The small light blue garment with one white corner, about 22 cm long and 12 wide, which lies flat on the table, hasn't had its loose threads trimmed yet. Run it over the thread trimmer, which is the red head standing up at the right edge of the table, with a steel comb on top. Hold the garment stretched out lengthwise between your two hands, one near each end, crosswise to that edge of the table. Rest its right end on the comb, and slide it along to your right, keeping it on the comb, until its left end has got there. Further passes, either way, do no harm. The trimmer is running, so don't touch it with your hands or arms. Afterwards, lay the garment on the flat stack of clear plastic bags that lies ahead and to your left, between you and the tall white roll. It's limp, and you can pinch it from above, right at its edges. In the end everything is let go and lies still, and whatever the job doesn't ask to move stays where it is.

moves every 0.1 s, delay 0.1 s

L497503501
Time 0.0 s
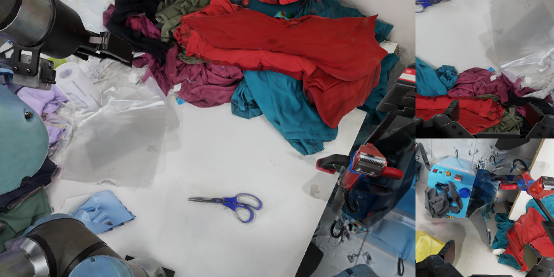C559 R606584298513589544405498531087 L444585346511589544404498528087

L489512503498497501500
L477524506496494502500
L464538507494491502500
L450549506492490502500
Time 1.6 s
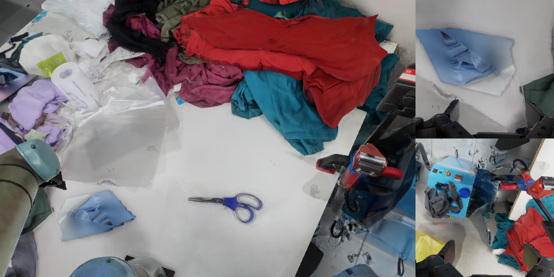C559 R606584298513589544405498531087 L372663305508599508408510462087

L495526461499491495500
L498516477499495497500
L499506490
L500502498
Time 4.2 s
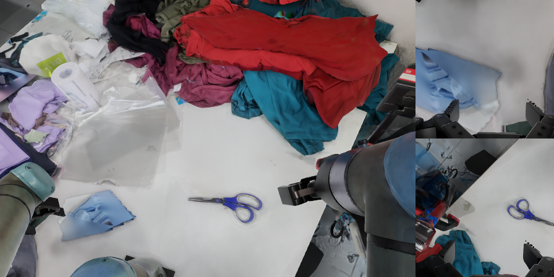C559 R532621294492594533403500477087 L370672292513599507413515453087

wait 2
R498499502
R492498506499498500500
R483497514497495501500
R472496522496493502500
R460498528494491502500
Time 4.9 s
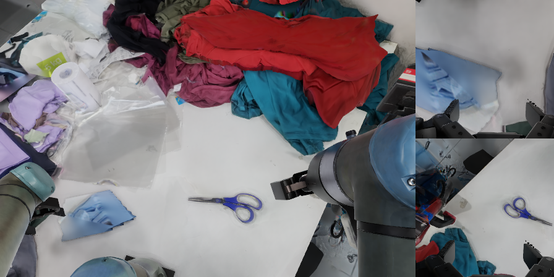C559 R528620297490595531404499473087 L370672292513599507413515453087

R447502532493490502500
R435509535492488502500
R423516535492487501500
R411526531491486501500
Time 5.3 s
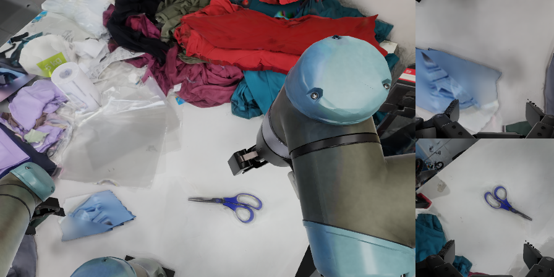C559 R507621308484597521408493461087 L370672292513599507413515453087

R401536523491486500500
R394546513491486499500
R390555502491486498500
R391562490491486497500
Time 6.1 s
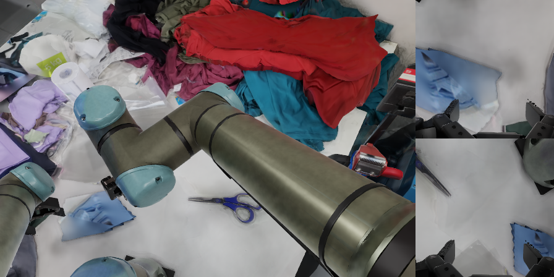C559 R434659308486599494426486434087 L370672292513599507413515453087

R453543472497494498500
R471527482498496498500
R488512492
R497503499
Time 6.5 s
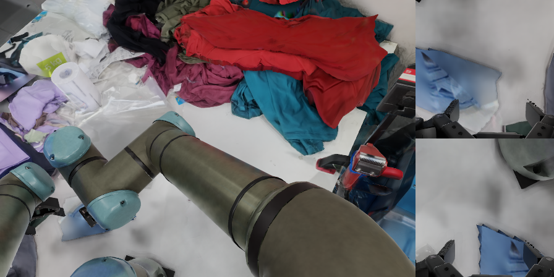C559 R417673299489599490431485430087 L370672292513599507413515453087

hold
hold
hold
R500502500500500500460 L500501500500500500460
R500502500500500500460 L500502500500500500460
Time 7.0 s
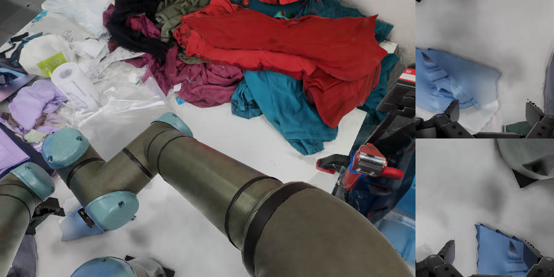C559 R417673298490599490431485429087 L370672292513599507413515453087

R500503500499500500460 L500502500500499500460
R500503500499500500464 L500502500500499500465
R500503501500500500478 L500503500500500500481
R499502501500500500490 L499503500500500500487
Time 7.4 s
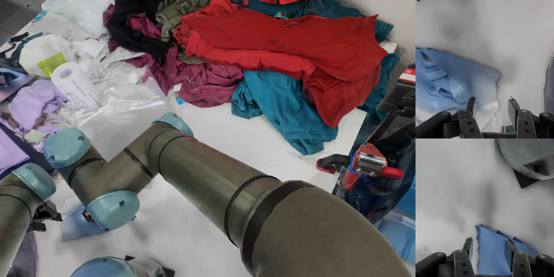C559 R417674299490599489431485429039 L370673292513599507413515453040

R500503500 L499503499
R499503499 L499502499
R499502500 L500502500
R499503500 L500502500
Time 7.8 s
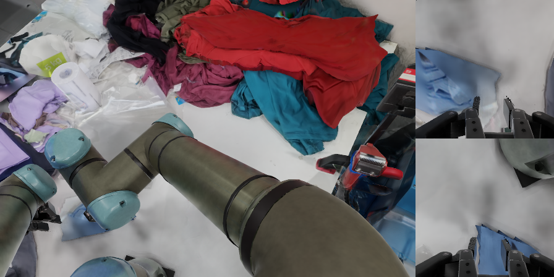C559 R417675299490599489431485429035 L369674292513599507413515452034

R499502500 L500503500
R499503500 L500503500
R500503500 L500503500
R500503500 L500502500
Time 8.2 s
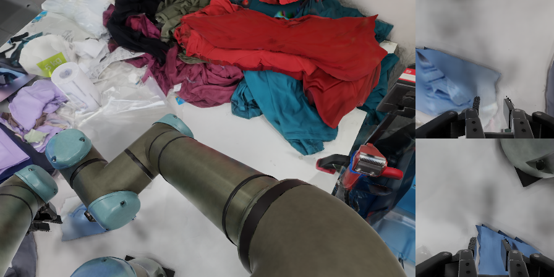C559 R417676299490599489431485429035 L369675292513599507413515452034

R500503500 L499503500
R499502500 L499502500
R499502500 L499503500
R499502500 L500502500
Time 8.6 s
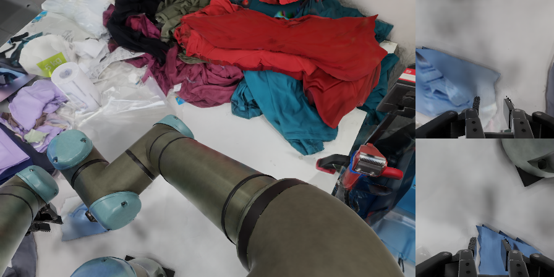C559 R417677299490599489431485429035 L369676292513599507413515452034

R499503500 L500503500
R499503500 L500502499
R500503500 L500503500
R500503500 L499503500
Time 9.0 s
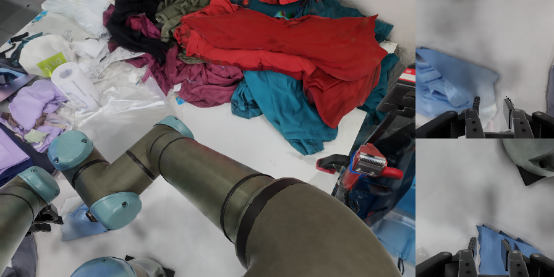C559 R417677299490599489431485429035 L369677292513599507413515452034

R500503500 L499503500
R499502500 L500502500
R499502500 L500502500
R499503500 L500502500
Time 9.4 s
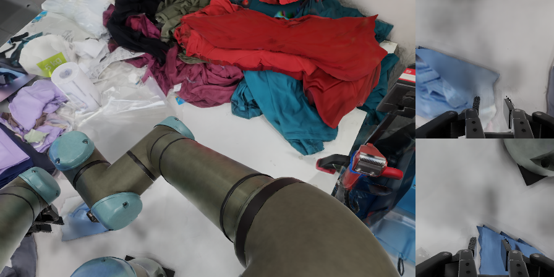C559 R417678299490599489431485429035 L369678291513599507413515452034

R499503500500499500500 L500503500500499500500
R499503500 L500503499
R500502500 L499503500
R499502501 L499502500
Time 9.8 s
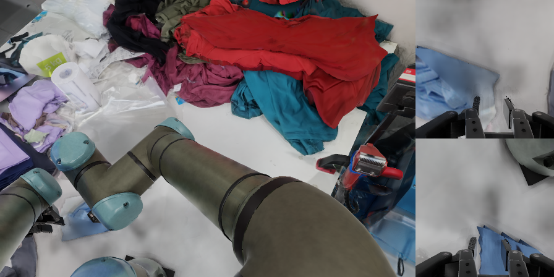C559 R417679299490599489431485429035 L369679291513599507414515452034

R499502501 L499502500
R499502500 L500502500
R499502500 L500502500
R500502500 L500502500
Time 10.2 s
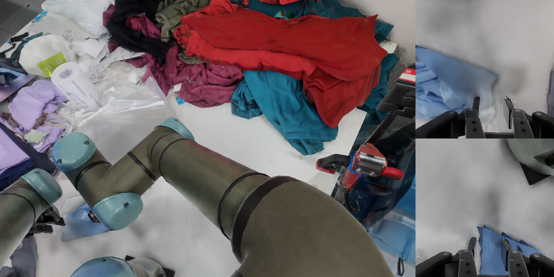C559 R417680299490599489431485429035 L369679291513599507414515452034

R500503500 L500503500
R500503500 L500503500
R500503501 L500503500
R500503500 L499502500
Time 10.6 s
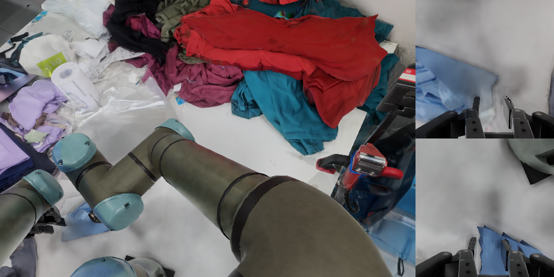C559 R417681299490599489431485429035 L369680291513599507414515452034

R500503500 L499503500
R500503500 L499502500
R500503500 L500502500
R500503500 L500502500
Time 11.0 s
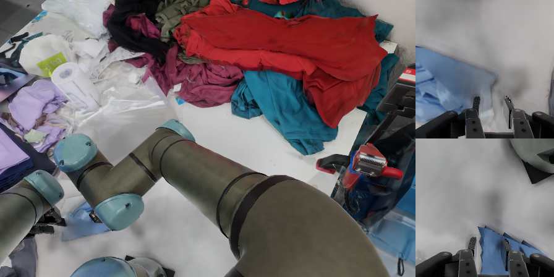C559 R417681299490599489431485429035 L368681291513599507414515452034

R500503500 L500503500
R499503500 L499503500
R500503500500499500500 L500503499
R500503500 L500503499
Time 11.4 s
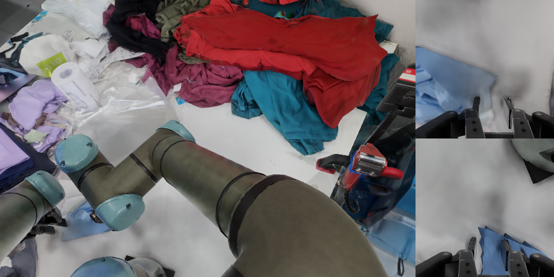C559 R417682300490599489431485429035 L368682291513599507414515452034

R499502501 L500503500500499500500
R499503500 L499502500
R500503500 L499502500
R500502500 L500502500
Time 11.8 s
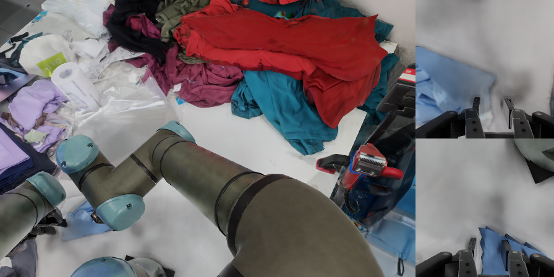C559 R417683300490599489432485428035 L368683291513599507414515451034

R500503500 L500503500
R500500500 L500500500
L500500500
R500499500
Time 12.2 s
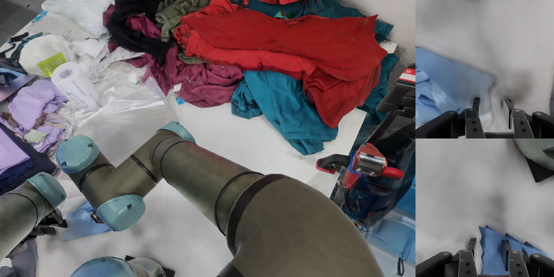C559 R417683300490599489432485428035 L368683291513599507414515451034

hold
L500499500
hold
hold
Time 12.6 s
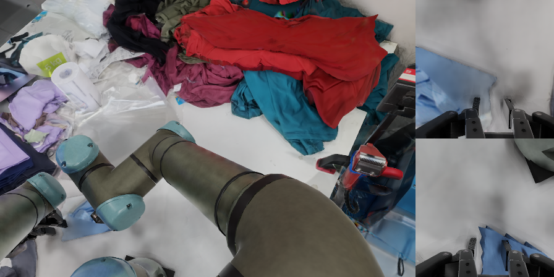C559 R417683300490599489432485428035 L368683291513599507414515451034

hold
hold
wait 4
R500500500500500500466 L500500500500500500466
R500500500500500500466 L500501500500500500466
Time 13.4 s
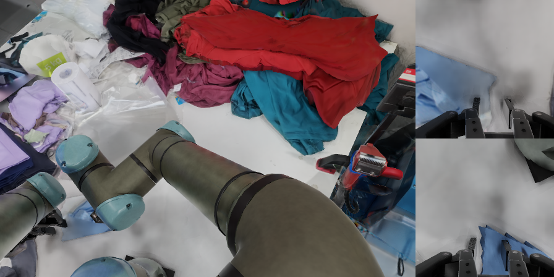C559 R416683300490599489432485428034 L368683291513599507414515451033

R500501500500500500468 L500502500500500500468
R500501500500500500483 L500502500500500500484
R501501499500500500492 L500501499500500500492
R501501499500500500492 L500501499500500500492
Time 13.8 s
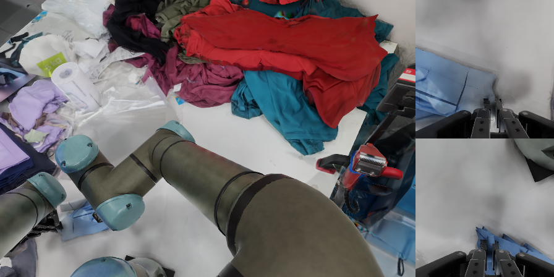C559 R416683300490599489432485428008 L368684291513599507414515451009

R501501499500500500492 L500501499500500500492
hold
R501501499
R501502499
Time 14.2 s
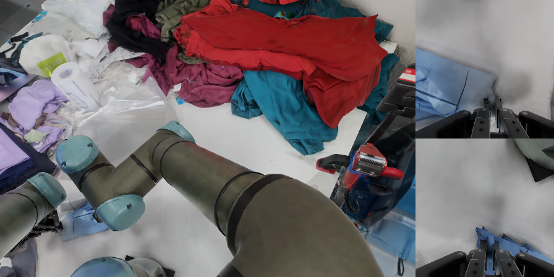C559 R416683300490599489432485428008 L368684291513599507414515451009

R500500500 L500500500
hold
L501500500
hold
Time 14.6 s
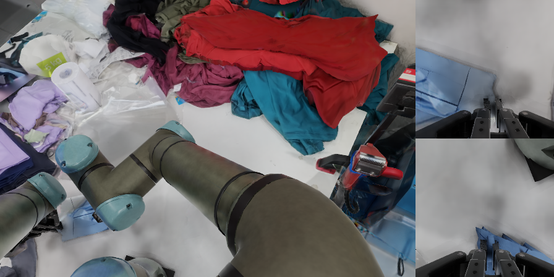C559 R416683300490599489432485428008 L368684291513599507414515451009

hold
hold
hold
hold
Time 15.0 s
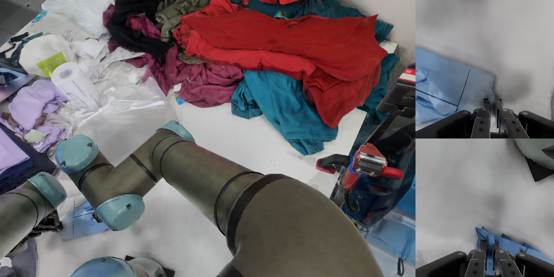C559 R416683300490599489432485428008 L368684291513599507414515451009

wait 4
R503495500 L503494501500501499492
R506489500501501498492 L506488502501501498492
R514475501502502499492 L514475506502502499492
R519464502502503500492 L520467508502503500492
R529459503502505501492 L530462512502505500492
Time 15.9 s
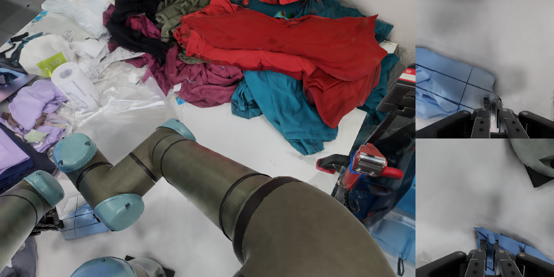C559 R420678300491599490431487429008 L372678292514599508413516453009

R535462504503506500492 L535464513503506499492
R530473503503505500492 L530476511503505500492
R521483502502503501492 L520486508502503500492
R514491501 L514494505
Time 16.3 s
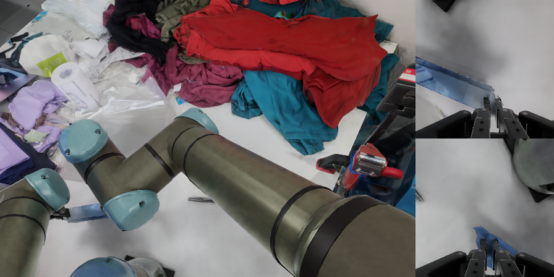C559 R431667301491599493426489433008 L383667296515598510411518459009

R514490502501502501492 L514493505501502500492
R513490502501502500492 L515492505
R514490502502503500492 L515493505501503500492
R514491502 L514493505
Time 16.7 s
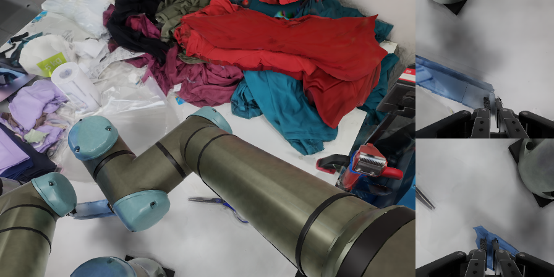C559 R436665301491599494425489435008 L388664298515598511410518461009

R510492502 L510495504501502499492
R510492502501502500492 L511495503
R511492501 L512495504501502499492
R514491501502503500492 L515494505501503500492
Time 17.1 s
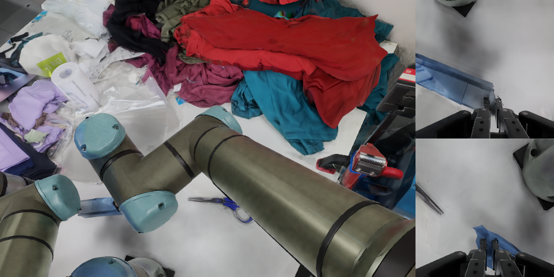C559 R440663301491599496423490437008 L392662299516598511409519463009

R514491502 L515494505
R514490502502502501492 L515493504501502500492
R514490502501502501492 L514493504501502500492
R513490501501503501492 L514493505
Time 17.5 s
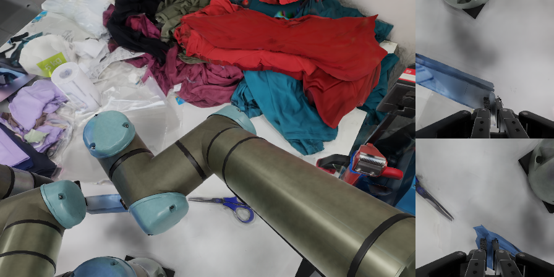C559 R446660302491600497422491439008 L397660301516598512408519466009

R510492502 L511495504501502500492
R510492501501502500492 L511495504
R512492501 L512495504501502499492
R514491501502502500492 L515494505500502499492
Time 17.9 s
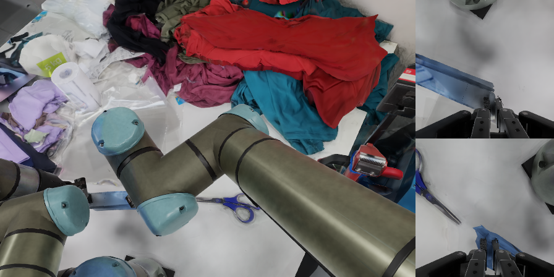C559 R450658302491600498420491441008 L402658302516598513407519468009

R514491502 L515493504501503499492
R514491502502503500492 L515492505
R514491502 L514492505501502500492
R514491501501503500492 L514493505501502500492
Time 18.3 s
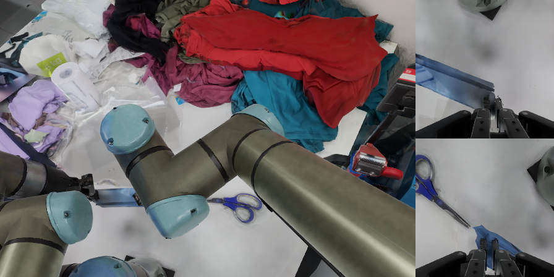C559 R455656302491600500418493443008 L407656304517598513406521471009

R511492501 L511494504
R511492501501502501492 L511494504501502500492
R511493502502502501492 L512494504
R513491502 L514493506501503500492
